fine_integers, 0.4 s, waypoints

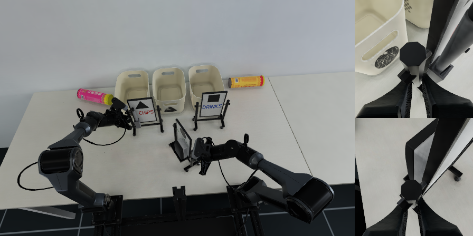R 157 -100 139, 22 61 -76, 94 -33 0, 13. L 392 204 136, 46 -43 -77, -68 -73 0, 13. Camera -152 -21 941, 55 -2 -84, -8 -100 -3
15706,-9964,13918,-21431,-15155,-7889,1291,39180,20369,13636,25517,-10112,9155,1289

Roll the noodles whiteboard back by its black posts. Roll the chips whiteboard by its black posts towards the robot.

17167,-6734,13848,-18538,-17948,-6812,0,39759,13514,13412,25254,-10369,9064,0
